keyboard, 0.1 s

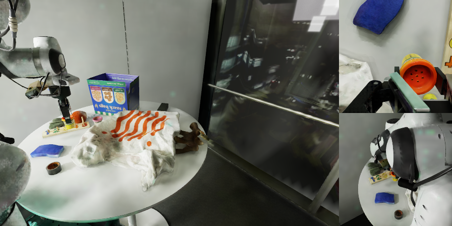R -464 384 687, 1 100 -1, -51 2 86, 51. Camera 497, 1 44 90, 100 -2 0

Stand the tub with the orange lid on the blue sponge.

> a6 f4 s11 x41
